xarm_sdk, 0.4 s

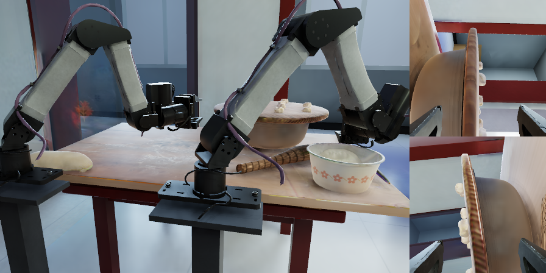R 388 -544 120, 93 34 -11, -13 2 -99, 60. L 433 -101 132, 90 -43 1, 1 4 100, 59. Camera -507 -332 294, 94 21 -26, 22 -98 0
right.set_servo_cartesian([387.8, -544.2, 120.1, -96.4, 3.3, -70.5])
right.set_gripper_position(566)
left.set_servo_cartesian([432.9, -100.7, 131.8, 89.6, 2.2, 64.5])
left.set_gripper_position(560)

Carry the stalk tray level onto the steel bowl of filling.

right.set_servo_cartesian([389.1, -542.2, 141.7, -95.4, 1.2, -69.5])
right.set_gripper_position(567)
left.set_servo_cartesian([430.9, -95.2, 135.0, 89.7, 2.0, 64.3])
left.set_gripper_position(569)
